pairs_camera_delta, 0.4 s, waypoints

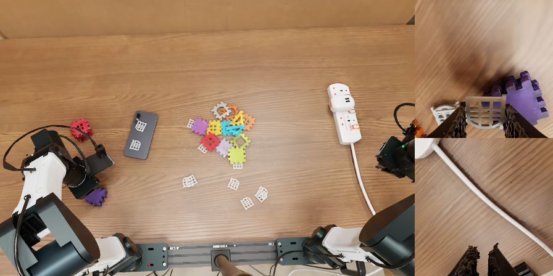R 459 73 779, 0 34 94, 77 60 -22, 6. L -342 131 866, 1 34 94, 65 71 -26, 27. Camera 908, -1 -33 -94

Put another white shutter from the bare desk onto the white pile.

R: position x=+0 y=+0 z=+0 rotation rx=+0.0 ry=+0.0 rz=+0.0 grip=-1 | L: position x=-49 y=-7 z=+0 rotation rx=+0.9 ry=-3.1 rz=-7.7 grip=-5
